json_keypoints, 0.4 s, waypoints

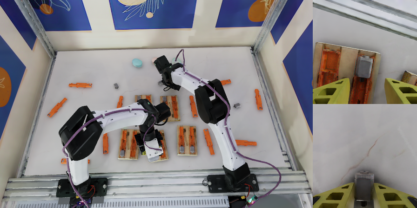R 507 -100 15, 47 -19 -86, -47 -88 -6, 19. L 131 26 50, -34 -7 -94, -31 95 4, 35. Camera -178 -4 954, 51 0 -86, -3 -100 -2
{"right": {"points": [451.1, -76.7, 118.4, 516.2, -82.8, 15.9, 497.9, -117.1, 13.7]}, "left": {"points": [172.5, 34.2, 162.8, 122.9, 51.7, 51.4, 140.0, -0.6, 49.2]}}

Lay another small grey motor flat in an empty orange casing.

{"right": {"points": [451.3, -76.3, 118.8, 513.8, -87.0, 15.8, 499.7, -113.2, 14.3]}, "left": {"points": [255.3, 104.3, 204.5, 212.3, 81.2, 91.3, 263.6, 58.0, 90.5]}}
